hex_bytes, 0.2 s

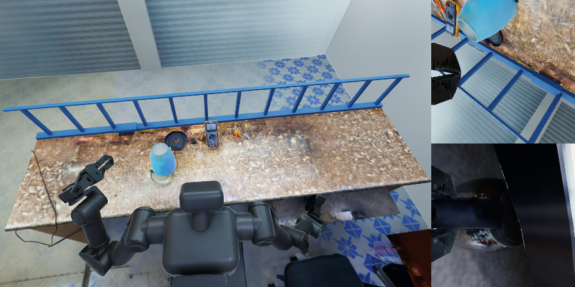R 666 1464 483, 33 58 75, 92 1 -40, 33. L -504 943 495, 20 47 86, -56 -67 49, 0. Camera 1292, 0 85 52, 100 0 0

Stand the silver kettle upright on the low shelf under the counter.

7FD800808800800800FFF800800800800800800FFF
